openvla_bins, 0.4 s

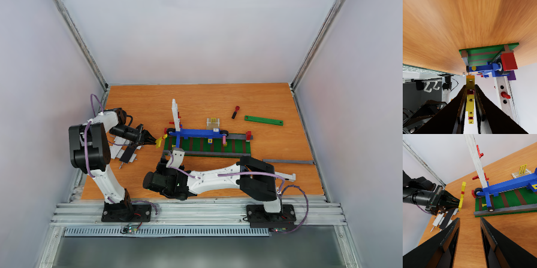R -140 95 866, -22 -57 79, 91 19 38, 34. L -224 37 971, 79 34 51, 11 -90 42, 12. Camera 944, 0 -52 -85

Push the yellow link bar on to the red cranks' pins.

128 128 128 128 128 128 93 142 145 120 122 137 115 0
